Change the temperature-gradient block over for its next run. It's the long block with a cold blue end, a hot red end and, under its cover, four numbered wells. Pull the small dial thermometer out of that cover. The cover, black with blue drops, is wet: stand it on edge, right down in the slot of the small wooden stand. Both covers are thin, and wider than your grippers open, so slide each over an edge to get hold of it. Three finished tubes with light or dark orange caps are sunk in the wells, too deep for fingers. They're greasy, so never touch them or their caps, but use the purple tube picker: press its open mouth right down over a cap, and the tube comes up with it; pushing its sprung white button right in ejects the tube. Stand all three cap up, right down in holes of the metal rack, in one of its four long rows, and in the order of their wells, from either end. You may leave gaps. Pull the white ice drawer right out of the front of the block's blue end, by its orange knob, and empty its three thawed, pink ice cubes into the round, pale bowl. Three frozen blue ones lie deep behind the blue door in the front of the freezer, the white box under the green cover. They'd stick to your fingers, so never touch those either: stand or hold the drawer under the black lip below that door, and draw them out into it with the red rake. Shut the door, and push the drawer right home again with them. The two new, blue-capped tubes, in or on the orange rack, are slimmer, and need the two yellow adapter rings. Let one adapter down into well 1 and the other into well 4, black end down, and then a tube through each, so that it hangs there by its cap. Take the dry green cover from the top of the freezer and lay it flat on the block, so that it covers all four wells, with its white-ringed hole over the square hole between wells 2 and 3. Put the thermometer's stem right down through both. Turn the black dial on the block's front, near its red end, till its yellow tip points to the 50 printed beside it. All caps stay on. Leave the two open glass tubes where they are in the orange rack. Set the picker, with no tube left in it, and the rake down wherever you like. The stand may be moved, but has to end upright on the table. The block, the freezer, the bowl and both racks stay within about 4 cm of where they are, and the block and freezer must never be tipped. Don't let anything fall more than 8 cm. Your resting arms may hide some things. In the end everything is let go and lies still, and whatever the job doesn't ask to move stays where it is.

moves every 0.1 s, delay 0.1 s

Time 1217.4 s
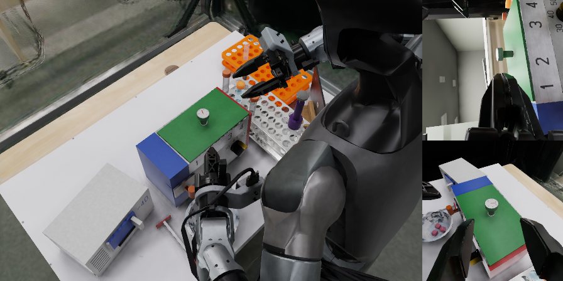C557 R516636369412538473472502596048e600617381 L502647339500516599501599484000e518622256

hold
hold
hold
hold
L500500500500500500540
L500500500500500500540
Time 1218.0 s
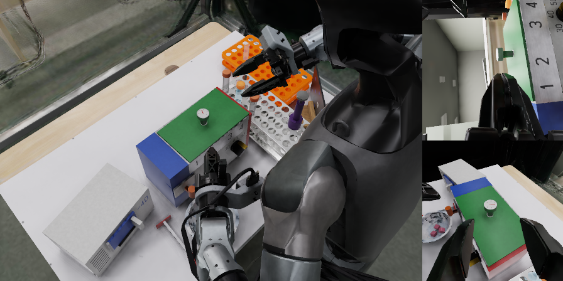C557 R516636369411538474472501596048e600616381 L502647339500516599501599484005e518622256

L500500500500500500537
L500500500500500500517
L500500500500500500505
hold
hold
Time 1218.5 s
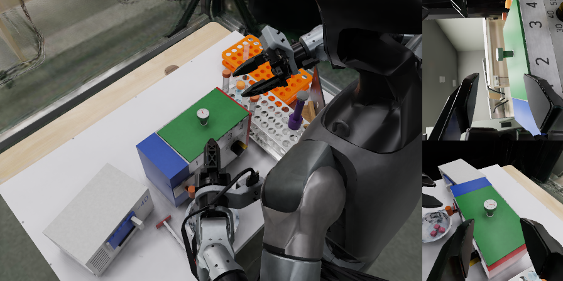C557 R516636369411538474472501596048e600616381 L502647339500516599501599484047e518622256

hold
hold
hold
hold
hold
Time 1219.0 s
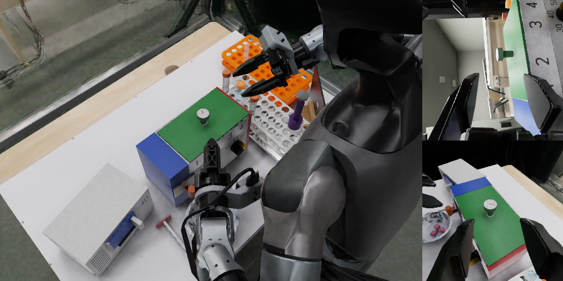C557 R516636369411538474472501596048e601616381 L502647339500516599501599484047e518622256

hold
hold
hold
hold
hold
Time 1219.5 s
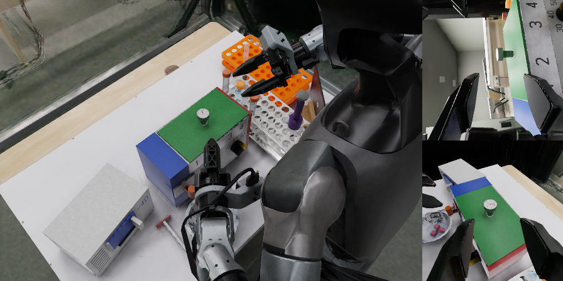C557 R516636369411538474472501596048e601616381 L502647339500516599501599484047e518622256

done
